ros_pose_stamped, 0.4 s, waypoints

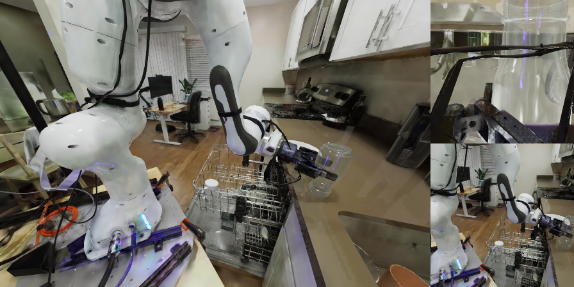R 517 -355 96, 36 -92 -16, 93 37 -4, 76. Camera 28 -415 357, 52 72 -45, 81 -59 0
pose: {position: {x: 0.5165, y: -0.3554, z: 0.0956}, orientation: {x: 0.415, y: 0.638, z: -0.376, w: 0.528}}
gripper: {position: 0.0755}

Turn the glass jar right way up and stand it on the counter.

pose: {position: {x: 0.5220, y: -0.3605, z: 0.1323}, orientation: {x: 0.195, y: 0.708, z: -0.536, w: 0.417}}
gripper: {position: 0.0361}
